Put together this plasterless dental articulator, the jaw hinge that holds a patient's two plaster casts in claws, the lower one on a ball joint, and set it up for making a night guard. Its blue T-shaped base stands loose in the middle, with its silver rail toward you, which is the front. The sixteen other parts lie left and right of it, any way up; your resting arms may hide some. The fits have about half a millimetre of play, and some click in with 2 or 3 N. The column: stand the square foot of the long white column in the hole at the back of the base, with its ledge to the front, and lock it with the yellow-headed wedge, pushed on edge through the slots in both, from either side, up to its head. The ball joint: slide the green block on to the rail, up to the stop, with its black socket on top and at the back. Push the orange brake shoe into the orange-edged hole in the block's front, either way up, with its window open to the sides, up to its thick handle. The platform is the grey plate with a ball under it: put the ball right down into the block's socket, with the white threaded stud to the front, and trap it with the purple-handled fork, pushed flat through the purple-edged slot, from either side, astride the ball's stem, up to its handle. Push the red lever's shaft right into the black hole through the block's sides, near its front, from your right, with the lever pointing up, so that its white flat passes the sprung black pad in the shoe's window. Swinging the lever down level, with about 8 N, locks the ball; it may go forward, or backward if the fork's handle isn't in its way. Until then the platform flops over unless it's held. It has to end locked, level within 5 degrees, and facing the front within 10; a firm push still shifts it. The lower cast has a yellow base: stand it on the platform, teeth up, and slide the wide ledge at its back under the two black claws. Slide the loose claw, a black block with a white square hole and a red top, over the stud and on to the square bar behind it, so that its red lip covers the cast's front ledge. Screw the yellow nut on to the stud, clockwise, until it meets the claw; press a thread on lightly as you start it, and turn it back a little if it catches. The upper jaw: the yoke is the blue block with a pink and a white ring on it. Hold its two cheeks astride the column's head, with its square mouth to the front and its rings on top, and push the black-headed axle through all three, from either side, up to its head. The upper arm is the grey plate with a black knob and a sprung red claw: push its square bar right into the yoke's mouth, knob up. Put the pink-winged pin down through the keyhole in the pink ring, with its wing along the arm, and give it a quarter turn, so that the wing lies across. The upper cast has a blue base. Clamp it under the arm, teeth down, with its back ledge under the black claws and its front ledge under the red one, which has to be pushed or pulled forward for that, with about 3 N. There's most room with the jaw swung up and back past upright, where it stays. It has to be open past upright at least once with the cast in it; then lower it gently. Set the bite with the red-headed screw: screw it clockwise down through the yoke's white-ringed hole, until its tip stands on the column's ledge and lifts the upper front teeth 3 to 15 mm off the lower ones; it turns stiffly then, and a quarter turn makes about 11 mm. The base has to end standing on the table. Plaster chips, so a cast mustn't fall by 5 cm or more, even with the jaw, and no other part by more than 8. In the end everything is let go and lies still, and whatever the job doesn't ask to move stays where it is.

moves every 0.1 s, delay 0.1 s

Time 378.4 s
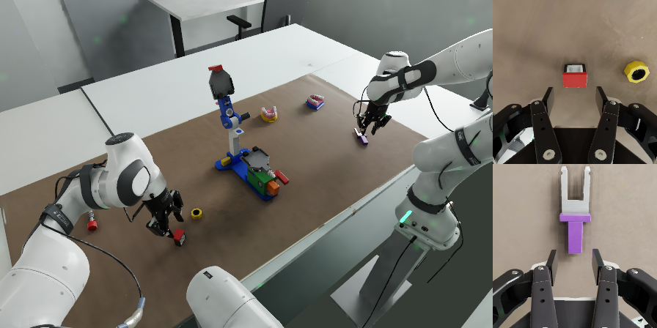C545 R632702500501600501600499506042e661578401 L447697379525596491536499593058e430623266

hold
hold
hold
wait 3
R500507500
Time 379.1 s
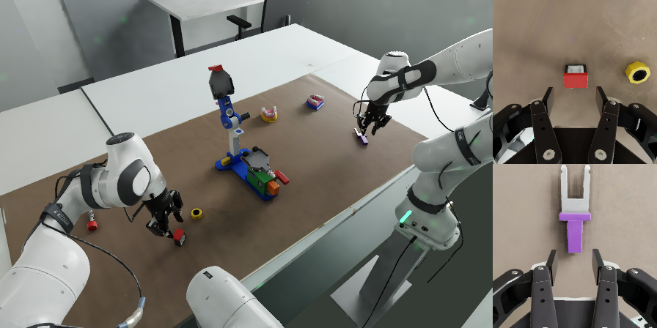C545 R632702500501600500600499506042e661578401 L447697379525596491536500593058e431623267

R500515500
R500515500
R500519501
R500519501
R501519500
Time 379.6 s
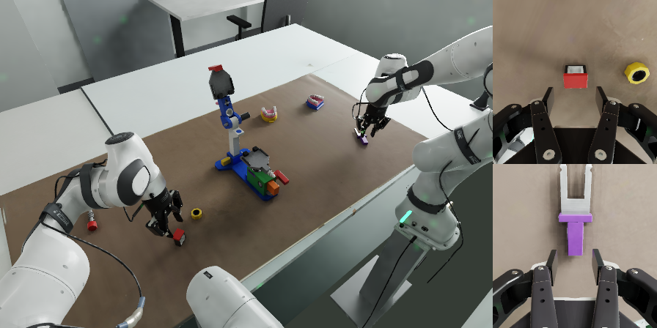C545 R632705499501600499600499506042e661577404 L447697379525596491536499593058e431623267

R501515500
R501513500
R501512500
R502510500
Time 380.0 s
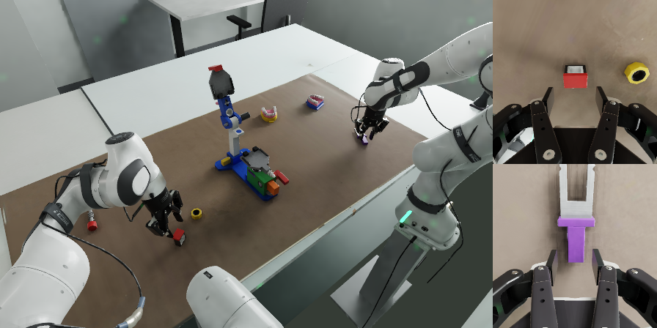C545 R631709500501600498600499506042e660576408 L447697379525596491536499593058e431623267

R502511499
R502512499
R502511499
R502508499
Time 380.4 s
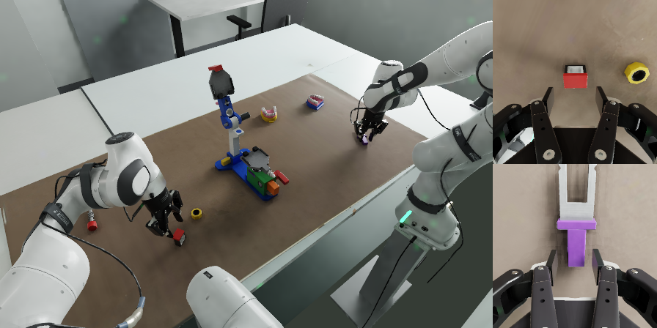C545 R631711500501600498600499506042e659576410 L447697379525596491536499593058e431623267

R502506500
R502504500
R502503500
R502503500
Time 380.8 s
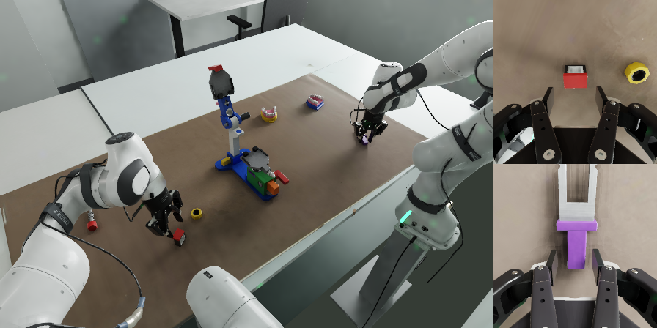C545 R631713500501600498600499506042e659576411 L447697379525596491536499593058e431623267

R502502499
R502501499
hold
hold
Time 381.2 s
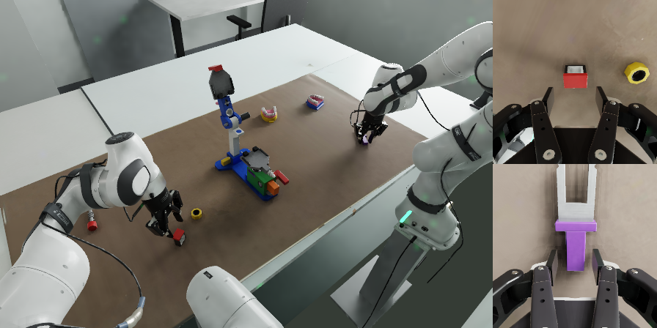C545 R632713500501600500600499506042e659576411 L447697379525596491536499593058e431623267

hold
hold
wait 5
R500499500500500500460
R500499499500500500460
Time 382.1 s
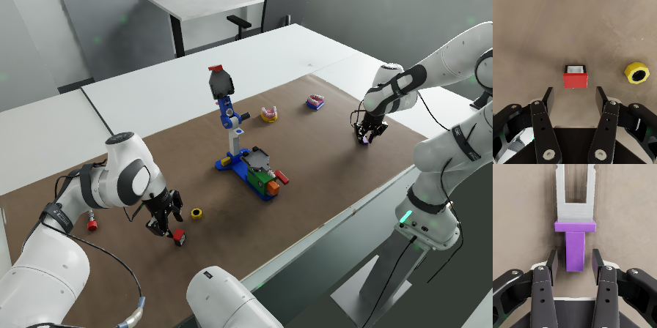C545 R632713500501600500600499505042e659576411 L447697379525596491536499593058e431623267

R500500499500500500460
R501500499500500500473
R501500499499500500480
R500500499499500500480
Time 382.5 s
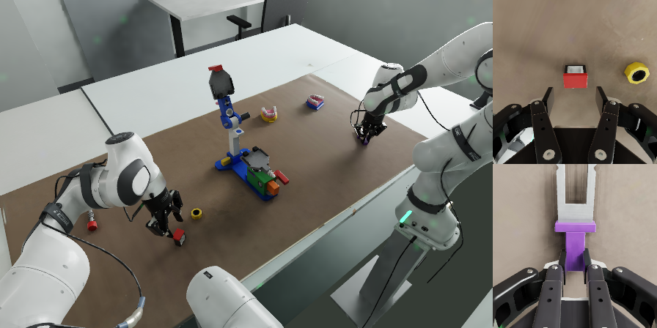C545 R632713500501600500600499506020e659576411 L447697379525596491536499593058e431623267

R500500499499500500480
hold
hold
hold
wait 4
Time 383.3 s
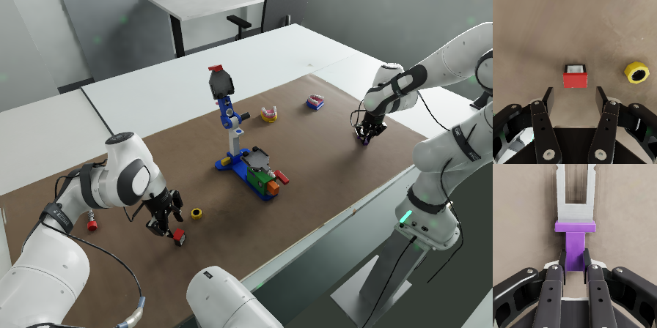C545 R632713499501600500600499506020e659576411 L447697379525596491536499593058e431623267

hold
R500495500
R500490501
R500478501
R499466503
R497455503502497501490
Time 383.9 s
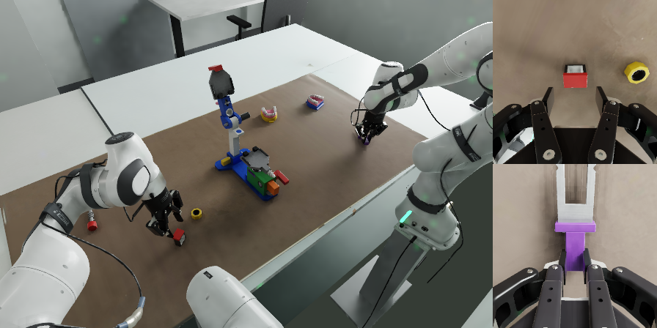C545 R632711498501600498600499505020e659576408 L447697379525596491536499593058e431623267

R495448503503494501490
R491451500503486501490
R486456498503478502490
R479464495502473502490
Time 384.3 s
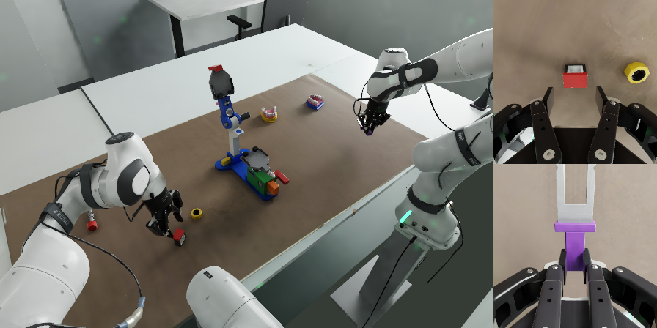C545 R631697499502600499599498511020e662578399 L447697379525596491536499593058e431623267

R475470493501471502490
R470474492500471502490
R467477492500471502490
R464480491500470502490
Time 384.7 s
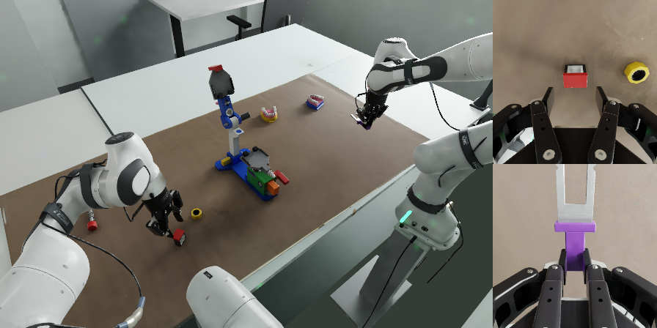C545 R625688496502600500593498536020e666580393 L447697379525596491536499593058e431623267

R462483490500470502490
R459486488500470502490
R457488487500470502490
R454491486500470501490
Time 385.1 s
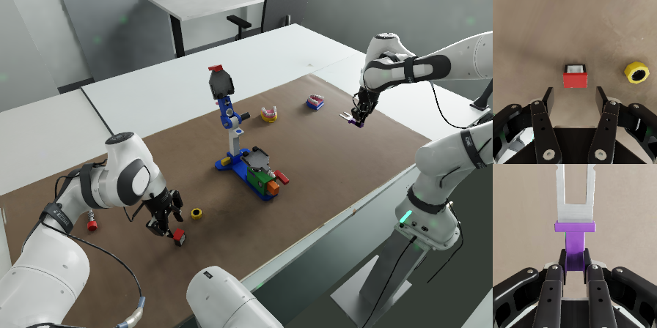C545 R616683493502600500580498560020e669580393 L447697379525596491536499593058e431623267

R451494486500469501490
R448497486499469501490
R446500486499470501490
R458503491498478501490
